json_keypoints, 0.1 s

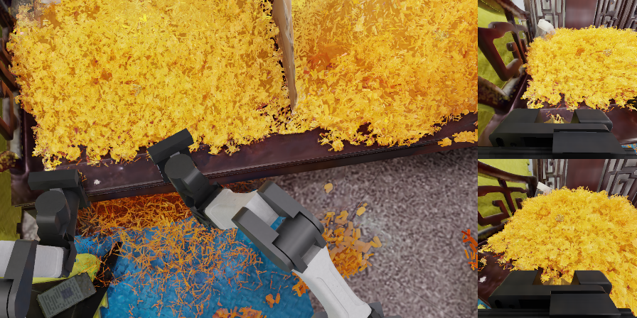R 479 22 314, 89 34 -31, 35 -94 0, 16. L 447 227 314, 94 -9 -32, -9 -100 0, 14. Camera -71 -56 1562, 37 -6 -93, -17 -99 0
{"right": {"points": [372.0, -18.8, 350.7, 472.5, 38.4, 313.9, 485.1, 4.9, 313.8]}, "left": {"points": [333.9, 237.7, 352.8, 445.4, 210.0, 314.1, 448.6, 243.7, 314.0]}}

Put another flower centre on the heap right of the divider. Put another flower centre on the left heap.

{"right": {"points": [373.5, -18.8, 347.1, 475.5, 31.3, 307.4, 482.8, 12.7, 307.5]}, "left": {"points": [336.5, 236.5, 352.3, 447.7, 214.0, 311.8, 449.9, 233.9, 311.9]}}
